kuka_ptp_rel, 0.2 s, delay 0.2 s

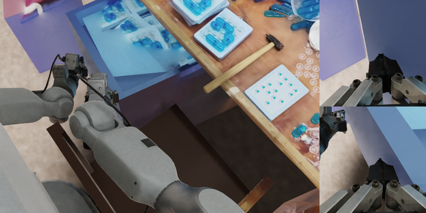R joints -13 86 -76 87 80 -23 42, 324 274 -177, 35 51 -79, 83 -56 1, 0. L joints 75 -64 -11 -67 -53 -21 -40, 348 512 -324, 55 63 -55, 75 -66 0, 0. Camera 171 -198 777, 24 32 -92, 80 -60 0

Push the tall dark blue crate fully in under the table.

R: PTP_REL {A1 0.46, A2 -0.17, A3 0.30, A4 -0.70, A5 -0.50, A6 0.61, A7 0.75}
L: PTP_REL {A1 -0.61, A2 0.13, A3 0.24, A4 -0.73, A5 0.29, A6 -0.06, A7 0.28}
